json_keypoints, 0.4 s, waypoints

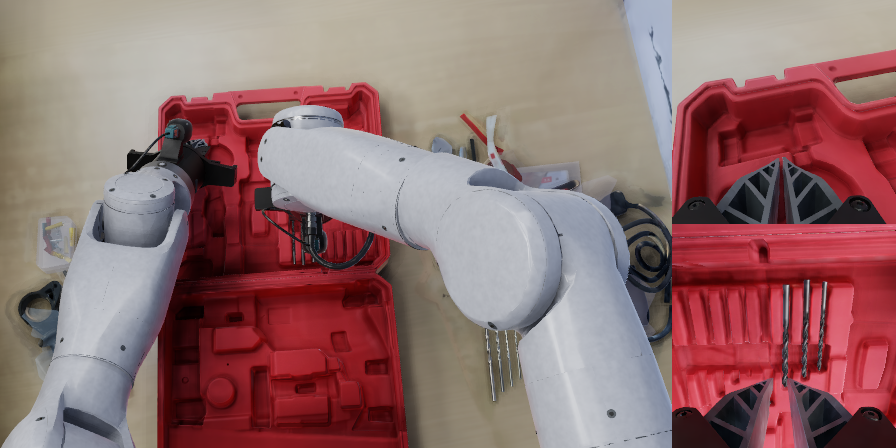R 526 -49 63, 16 -2 -99, 16 99 1, 9. L 665 88 32, 69 -25 -68, -34 -94 0, 2. Camera 110 4 1101, 36 -7 -93, -19 -98 0
{"right": {"points": [506.1, -46.6, 181.2, 523.3, -62.8, 62.7, 527.9, -34.6, 63.0]}, "left": {"points": [581.7, 118.7, 112.8, 660.9, 77.9, 31.6, 668.4, 98.4, 31.6]}}

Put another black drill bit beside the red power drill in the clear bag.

{"right": {"points": [506.7, -42.8, 160.4, 523.3, -59.9, 42.0, 527.9, -31.4, 42.0]}, "left": {"points": [576.3, 122.8, 103.7, 653.9, 83.3, 20.4, 661.2, 103.8, 20.4]}}
